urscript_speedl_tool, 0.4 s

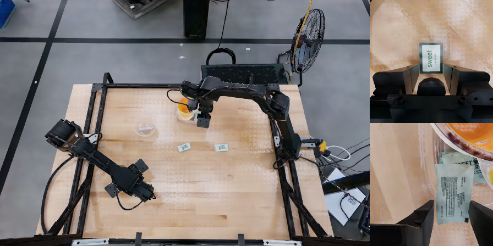R 96 947 468, 1 100 1, 17 -1 99, 31. L -248 981 189, -23 94 25, 74 0 67, 37. Camera 1020, 0 91 41, 100 0 0

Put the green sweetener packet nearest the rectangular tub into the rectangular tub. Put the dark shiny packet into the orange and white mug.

speedl(in_tool([0.012, 0.003, 0.010, 0.00, -0.01, 0.00]), a=5) # right
rq_move(113) # right
speedl(in_tool([0.000, 0.000, 0.000, 0.00, 0.00, 0.00]), a=5) # left
rq_move(150) # left
